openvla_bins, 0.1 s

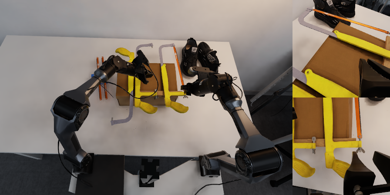R 204 -29 791, -20 11 97, 98 9 20, 35. L 19 -116 852, 69 8 72, 43 76 -49, 6. Camera 886, 2 -46 -89

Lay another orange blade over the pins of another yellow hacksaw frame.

123 123 127 126 124 134 88 119 128 128 126 122 120 19
